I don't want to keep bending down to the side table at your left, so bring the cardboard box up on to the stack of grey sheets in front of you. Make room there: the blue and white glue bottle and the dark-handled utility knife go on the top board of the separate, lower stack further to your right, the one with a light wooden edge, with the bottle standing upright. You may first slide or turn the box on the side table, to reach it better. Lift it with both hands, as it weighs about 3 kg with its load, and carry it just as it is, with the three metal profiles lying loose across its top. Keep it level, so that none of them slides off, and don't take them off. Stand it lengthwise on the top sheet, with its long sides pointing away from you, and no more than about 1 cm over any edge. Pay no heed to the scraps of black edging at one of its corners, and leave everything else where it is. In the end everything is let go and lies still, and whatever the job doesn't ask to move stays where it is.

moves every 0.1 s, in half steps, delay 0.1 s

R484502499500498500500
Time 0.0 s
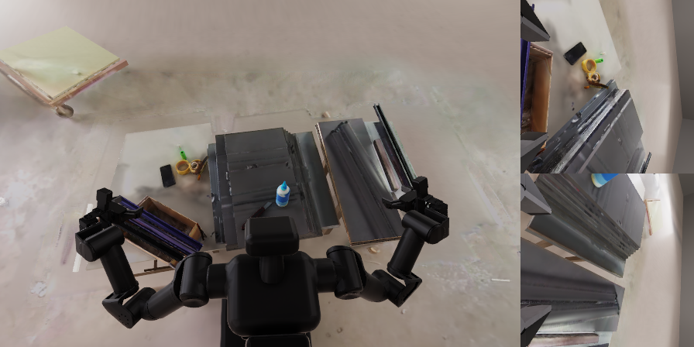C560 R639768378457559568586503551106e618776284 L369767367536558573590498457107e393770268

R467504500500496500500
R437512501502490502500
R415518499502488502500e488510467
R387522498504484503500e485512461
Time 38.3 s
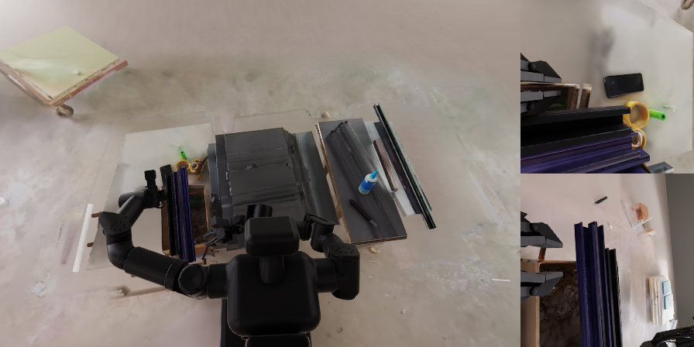C560 R437816339418554479480507598032e563781331 L372829402490588546598501520011e382728310

R477524492500500500494
R475524490
R475526490500500502495
R475524491
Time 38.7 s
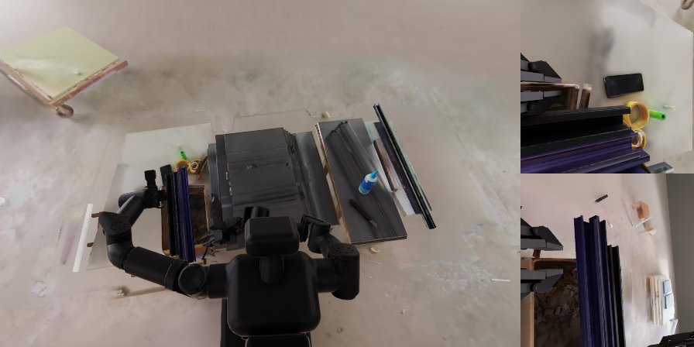C560 R433822338418553480480506598025e560781330 L372829402490588546598501520011e382728310

R477522490498500502495
R479518490
R483516491500498500494e483494505 L498502502
R483514491e482492507 L496506501500502498500
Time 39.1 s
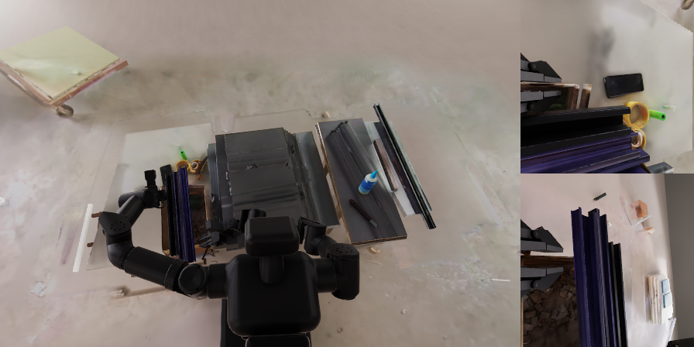C560 R429826337417553479480507598019e556782329 L372829403490588546598501520011e382728311

R487512496 L497510504
R489510496 L495512503
R491508496 L498514502
R491510494 L498514502
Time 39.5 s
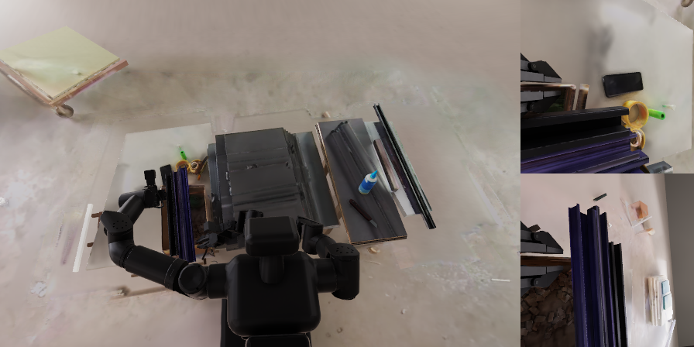C560 R427827337418553479480507598016e554781330 L371830404491588547598500519011e383729312

R495506495 L500510500
R500506500 L500506498
R500502500500500500484 L498504498500500502489
R500502500500500500484 L498502498500500502489
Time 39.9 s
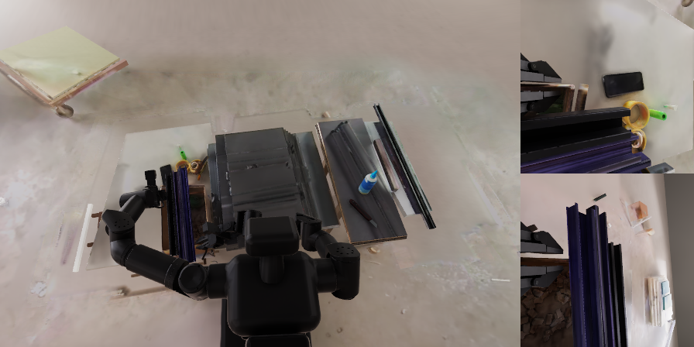C560 R426828336417552479479507598008e553779332 L371831404491588547598501519004e384730313

R500502498500500498493 L501502496
L501502496
L501502496
L501502496
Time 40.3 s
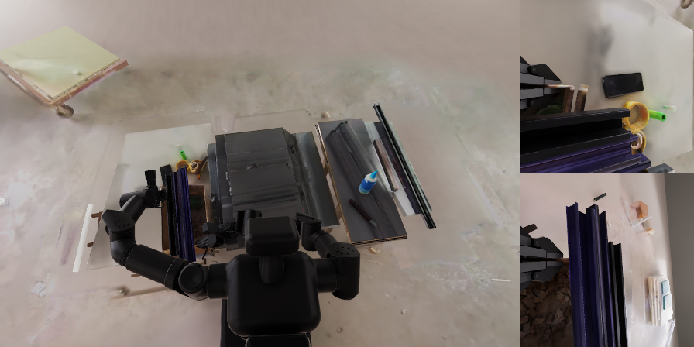C560 R426828336418553479480507598004e553779332 L371831404490588547598501519004e384730313

L501502496
L501502496
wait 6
R500496500 L500496498
R500490500 L500490498
R500482500 L500482498
R500474502 L502474502
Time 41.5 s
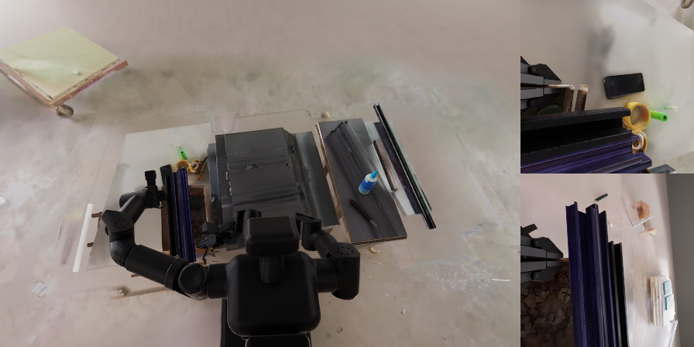C560 R426828335419554479479507598004e553778333 L371831403490589545598502519004e383729312

R497462506 L501464508
R492450509 L498452514
R488446510501502508497 L495452519
R486448512502500511497 L496458522506500499495
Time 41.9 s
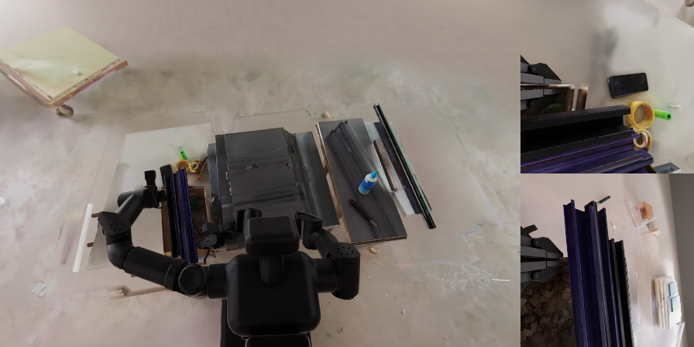C560 R428826335420556478480509598004e554778334 L371827401490590543598502518006e382728310

R486458510503500509497 L496468522506500499495
R486464508501500508497 L496476520506498499495
R484466507501500508497 L497480518506498499495
R484468507501500508497 L497480518506498499495
